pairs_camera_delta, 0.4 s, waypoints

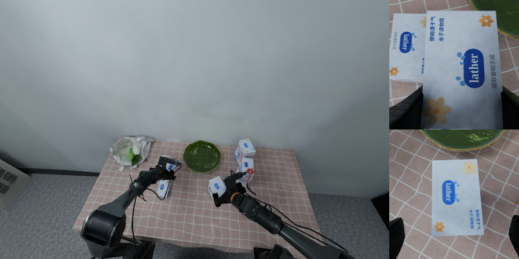R 141 298 778, -23 14 96, 92 -29 26, 99. L -151 237 902, 20 16 97, 94 25 -24, 55. Camera 962, 1 -65 -76

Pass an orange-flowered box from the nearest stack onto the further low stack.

R: position x=+2 y=+5 z=+4 rotation rx=-0.4 ry=+0.6 rz=-1.2 grip=+1 | L: position x=-3 y=-12 z=+0 rotation rx=+2.1 ry=-0.3 rz=+0.2 grip=-40
